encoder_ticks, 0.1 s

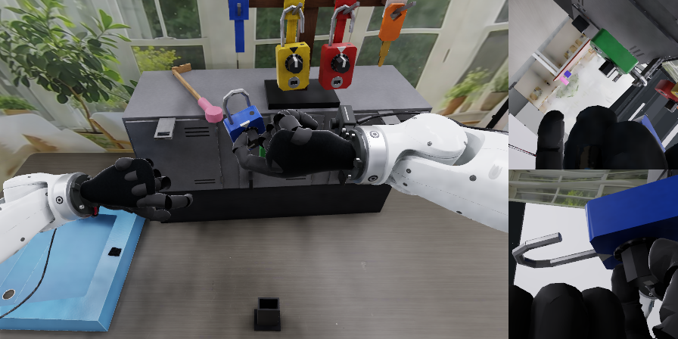R joints -12 -32 1 -103 -103 15 -47, 444 -5 416, 73 63 -27, 49 -76 -43, 20, tips -31 -139 197, -20 -157 192, -16 -120 109, -5 -119 103, 9 -115 89. L joints 54 -35 -39 -79 93 -22 74, 437 137 269, 26 -59 -77, 7 -78 62, 43, tips -43 146 180, -26 191 179, -9 140 101, 4 137 77, 16 137 66. Camera 78 -9 697, 73 0 -69, 0 -100 0
1908,1682,2054,871,880,2222,1512,20,-31,-139,197,-20,-157,192,-16,-120,109,-5,-119,103,9,-115,89,2667,1653,1605,1148,3101,1800,2890,43,-43,146,180,-26,191,179,-9,140,101,4,137,77,16,137,66

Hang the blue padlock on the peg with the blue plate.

1906,1677,2070,857,953,2192,1583,0,-31,-139,197,-20,-157,193,-16,-120,109,-5,-119,103,9,-115,89,2663,1680,1602,1134,3158,1860,2871,35,-40,148,179,-24,187,178,-9,140,101,4,137,77,16,137,66
